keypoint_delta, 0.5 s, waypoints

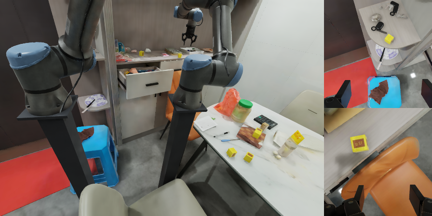R 275 244 1450, 2 98 17, 99 0 -11, 60. L -567 -51 840, -11 86 49, 97 -1 23, 87. Camera 620, 6 57 82, 99 -11 0

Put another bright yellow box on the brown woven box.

R459514591502501495494501502
